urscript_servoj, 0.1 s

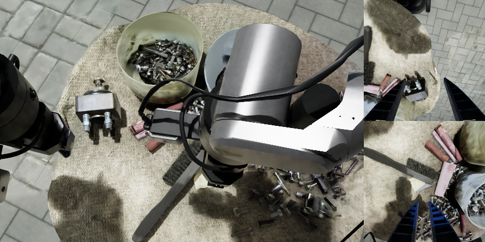R joints -111 -47 89 -111 81 -69 86, 324 -20 125, 8 9 -99, 100 2 8, 19. L joints -104 94 -92 -132 -77 -74 31, 273 250 144, 0 0 -100, -1 100 0, 69. Camera 134 -5 767, 34 8 -94, 22 -98 0
servoj([-1.9336, -0.8237, 1.5535, -1.9317, 1.4188, -1.1990, 1.4994]) # right
rq_move(208) # right
servoj([-1.8095, 1.6333, -1.6095, -2.3004, -1.3491, -1.2890, 0.5460]) # left
rq_move(82) # left

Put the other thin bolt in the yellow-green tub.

servoj([-1.9018, -0.8651, 1.5849, -2.0456, 1.4659, -1.1780, 1.4586]) # right
rq_move(211) # right
rq_move(80) # left
